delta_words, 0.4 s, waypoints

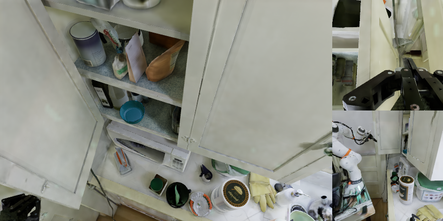R -403 731 128, 26 61 75, -95 0 32, 0. Camera 1252, 1 85 52, 100 -1 0

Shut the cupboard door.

R right 2 down 1 away 1 tipaway 0
